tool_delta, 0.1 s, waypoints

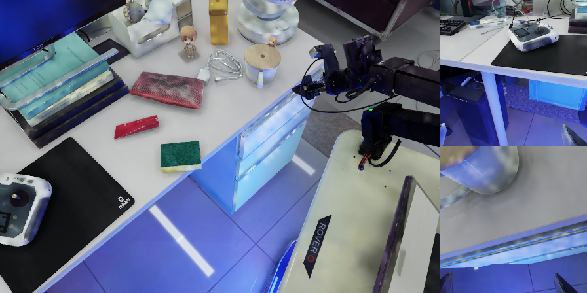R 232 674 609, -59 69 42, 79 36 50, 71. L -98 603 16, -90 19 40, 42 8 90, 87. Camera 724, 0 85 53, 100 0 0

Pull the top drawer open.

R480597519504492584499
